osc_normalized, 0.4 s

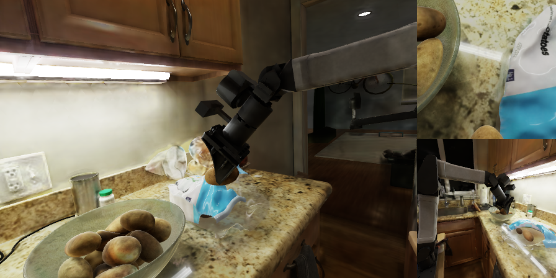R 464 -16 167, 68 6 -73, 10 -100 1, 43. Camera 240 405 343, 52 -84 -17, -86 -51 -9

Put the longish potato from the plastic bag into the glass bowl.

[0.071, 0.358, 0.047, -0.007, 0.041, 0.078, 1.00]
